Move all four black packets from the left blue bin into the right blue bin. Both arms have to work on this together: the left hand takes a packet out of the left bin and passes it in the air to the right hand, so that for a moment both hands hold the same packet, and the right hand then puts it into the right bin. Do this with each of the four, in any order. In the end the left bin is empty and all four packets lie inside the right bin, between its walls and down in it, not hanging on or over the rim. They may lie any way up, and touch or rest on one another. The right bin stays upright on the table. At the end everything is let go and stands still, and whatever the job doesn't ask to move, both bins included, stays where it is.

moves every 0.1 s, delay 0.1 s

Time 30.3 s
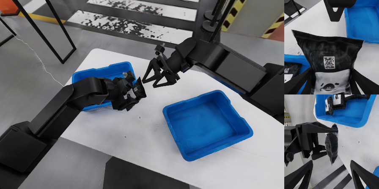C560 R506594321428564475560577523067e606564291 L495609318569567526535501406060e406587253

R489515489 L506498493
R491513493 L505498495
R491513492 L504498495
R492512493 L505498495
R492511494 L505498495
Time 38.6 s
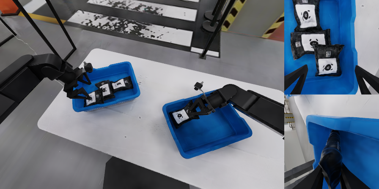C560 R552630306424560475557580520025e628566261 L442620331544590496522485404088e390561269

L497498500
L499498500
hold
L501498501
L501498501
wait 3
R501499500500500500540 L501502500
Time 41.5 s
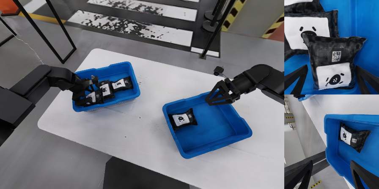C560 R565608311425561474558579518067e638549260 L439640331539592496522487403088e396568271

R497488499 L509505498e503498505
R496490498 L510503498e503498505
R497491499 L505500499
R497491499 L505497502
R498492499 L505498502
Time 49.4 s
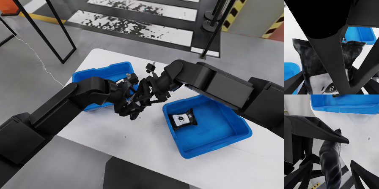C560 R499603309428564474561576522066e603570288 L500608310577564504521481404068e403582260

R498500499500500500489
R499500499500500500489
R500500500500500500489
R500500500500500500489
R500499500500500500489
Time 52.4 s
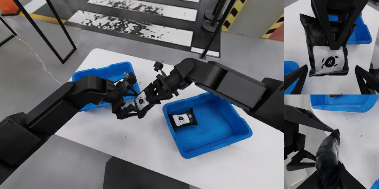C560 R508603311428564474559577524019e610567284 L498606308577564503520480404088e401580260

R529503492497502503500 L481490511501499504500
R539507489497503501500 L476488516502499505500
R529505492e520497477 L479489514502498503500
R524500490498501502500e516498477 L483496517502498505500
R524498486499500505500 L485502519501499507500
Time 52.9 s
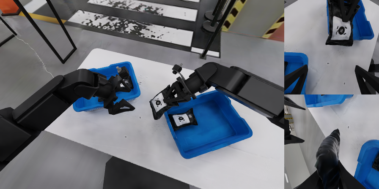C560 R523605309425561475558579519019e622564274 L491603311573568504522482404088e397576261

R535502485498501503500 L484503524501498507500
R529503490 L488504517500499505500
R524503491498501502500 L489506515500499506500
R526501488498501505500 L488506519501499507500
R537508486497503502500 L488505523501499508500
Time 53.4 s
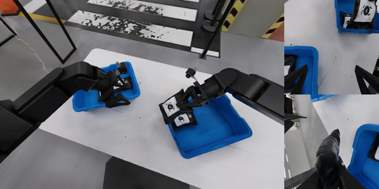C560 R535603303420554474550584520019e630560264 L486605318566575504524485404088e397573266

R532509492497503499500 L491504518501498506500
R526513493497503500500 L495503517501499504500
R525516489498502503500 L493506518500500506500
R532524484496502501500 L491506524501499508500
R528519491496503498500e505498483 L493503518501499505500
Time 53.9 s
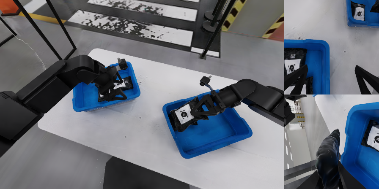C560 R548607297417549474546587518019e636556255 L482609326557582505526488404088e399571271

R519520495497503499500e501504486 L492505520500499506500
R514523492 L488509527500499510500
R513532489498502499500 L486509535501498512500
R510533489497502499500 L486509535501498511500
R505522493 L491506521500499506500
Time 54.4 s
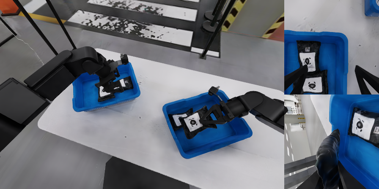C560 R557617293416548475546588516019e638557249 L477614338544590507528493404088e403568279

R503521493 L491506519500499506500
R502521492 L489507519500499508500
R501524490 L491505522500498507500
R500517491 L495501515501499504500e503488513
R501515493 L495501512501499503500e502488511
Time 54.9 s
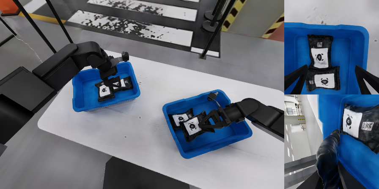C560 R559624291416548476546588515019e636560248 L473618346533594507530496405088e407566286

R501514493 L491501511501500505500
R500516492 L489501514500499505500
R499514491 L494500512500499503500
R499513493 L497500511501499503500
R500513493 L496500509501500503500
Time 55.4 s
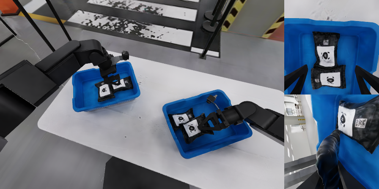C560 R559628290416548476546588515019e635562247 L471620350528596507531498405088e408563289

R500513492 L496499509500500503500
R500513492 L496498510
R501512492 L498497508
R501511492498499498500 L498498505
R502511492498500498500 L498497504
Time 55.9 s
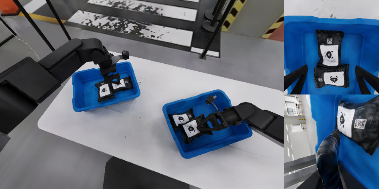C560 R559629290415548477545588516019e634563248 L470621352525597507531499405088e410562291

R501511492497500498500 L499497503
R502510492497500498500 L499496504
R503509493497500498500 L499496504
R504508494497500498500 L500497503
R502504497 L500498501
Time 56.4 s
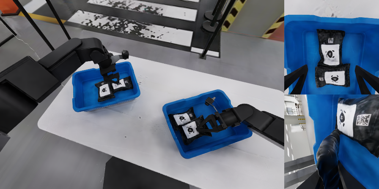C560 R559630289415548476545588516019e634564247 L469620353524597507531499405088e410562291

R502504497
R502504497
R502503497
R502503497
R502504497
R502503497
R502503497
R502503497
R502503497
R503503498499500499540 L501502501
R504503498499500499540 L502506501
R515497504500500500537 L504511501500499501500
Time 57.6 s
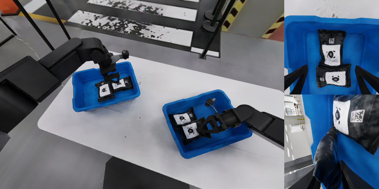C560 R560633288416549476547587514041e634564247 L469621353524597508531500405088e410562292

R527491511501500501517 L505515500
R527491515502502500506 L506514498
R525480515502502499500 L503519498
R518463517503501501500 L503525498
R512464517505500501500 L502523495
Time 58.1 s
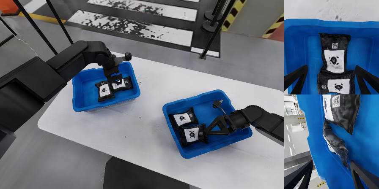C560 R570632287417549473548587509067e636560247 L471626356524597510531503405088e413563293

R501457514506499502500 L502524493
R493454511504499503500 L500525493499500500500
R491453509505498504500 L499526492
R494465510506498503500 L499518491
R493469508505498503500 L499515493
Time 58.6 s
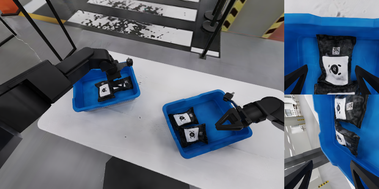C560 R574619289417550474549587509067e641551245 L472635356524597511531503405088e417565294

R493469508504499503500 L501514494
R495468509505499502500 L500515493
R495471510505499502500 L501514493
R493473509505498503500 L500513493
R493475508505498503500 L500512492
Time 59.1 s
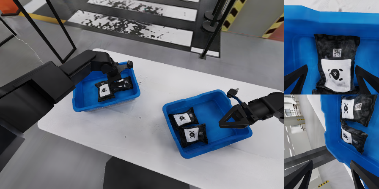C560 R573613290417550474549587510067e643546245 L472639356524597511531503405088e418565295

R495475508504499503500 L500511492
R495476507504499503500 L500511492
R495476508505499502500 L500511492
R494478508505499502500 L501510492
R495480508504499503500 L500508493
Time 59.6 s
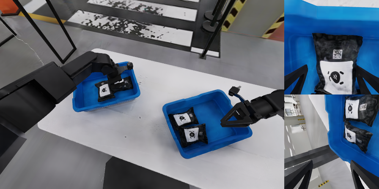C560 R573609290417550474549587510067e644544244 L472641356524597511531503405088e419566295

R495483507504499503500 L500507493
R495485507504499502500 L500506493
R495485507504499502500 L501506493
R495485507504499502500 L501506493
R497488505503499502500 L501505494
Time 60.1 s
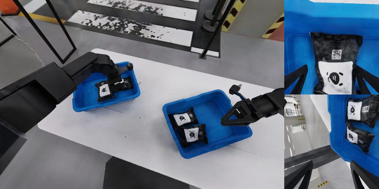C560 R573607291417549474548587511067e644543244 L472642356524597510531502405088e419566295

R498493502 L500502497
R499496502
R499496501
R499497501
hold
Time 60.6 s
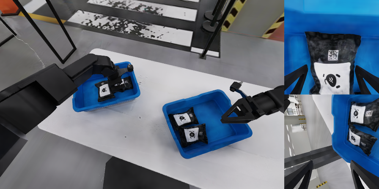C560 R572605292416548475547588513067e644543245 L472643355524597509531501405088e419567294

hold
hold
R499499501 L500499500500500500460
R498499501 L500498500500500500460
R496498502501499499500 L500498500500500500460
R494498502 L500498500500500500473
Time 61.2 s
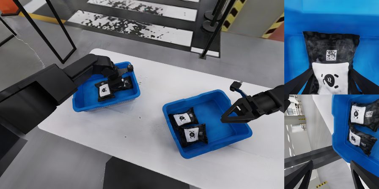C560 R572605292416549475547587513067e644543245 L472643355524597509531501405058e420567294

R493498502 L500497500500500500473
R493499501 L501497500500500500473
R488499503500498499500 L501489499
R483498505501497499500 L500482498500499499490
R478497506502496499500 L501469498502499496490
